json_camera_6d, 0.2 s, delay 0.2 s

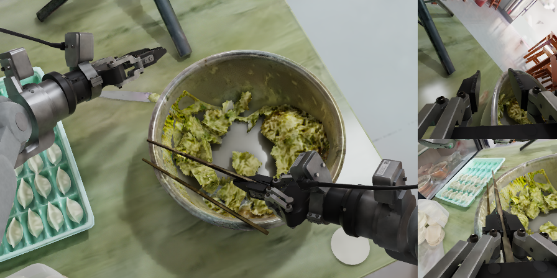R 46 64 942, -81 -17 56, 53 -61 59, 6. L -90 -140 1047, 71 -41 58, 65 5 -76, 35. Camera 1065, 0 -41 -91
{"right": {"position": [0.046, 0.064, 0.942], "rotation": [-0.240, -0.777, -0.582, 0.528, -0.608, 0.593], "gripper": 0.006}, "left": {"position": [-0.090, -0.140, 1.047], "rotation": [-0.281, -0.911, -0.301, 0.648, 0.051, -0.760], "gripper": 0.035}}

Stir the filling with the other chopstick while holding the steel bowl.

{"right": {"position": [0.046, 0.067, 0.948], "rotation": [-0.232, -0.777, -0.586, 0.525, -0.607, 0.597], "gripper": 0.002}, "left": {"position": [-0.092, -0.139, 1.047], "rotation": [-0.279, -0.912, -0.301, 0.651, 0.051, -0.757], "gripper": 0.035}}
